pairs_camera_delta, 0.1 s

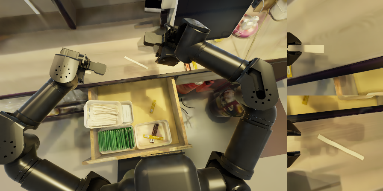R 79 -204 752, -30 16 94, 5 -98 18, 27. L -348 -137 741, -33 5 94, -20 97 -12, 10. Camera 772, 0 -26 -96

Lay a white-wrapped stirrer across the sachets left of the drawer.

R: position x=-41 y=+4 z=+3 rotation rx=-2.2 ry=-1.6 rz=+14.9 grip=-1 | L: position x=-55 y=+7 z=-4 rotation rx=+1.5 ry=-1.8 rz=-8.3 grip=-5
